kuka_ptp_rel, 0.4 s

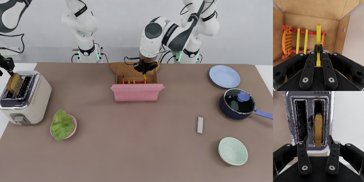R joints -19 -1 -9 -105 -2 105 -28, 501 -654 262, 1 -3 -100, 4 -100 3, 48. L joints -32 6 -13 -109 -10 106 133, 390 22 159, -23 -5 -97, -16 99 -1, 9. Camera 1052 -32 900, -58 1 -81, 0 100 2

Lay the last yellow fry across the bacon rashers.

L: PTP_REL {A1 -0.73, A2 3.91, A3 -0.59, A4 -0.93, A5 1.06, A6 4.48, A7 2.18}
L: GRIP(0.0)
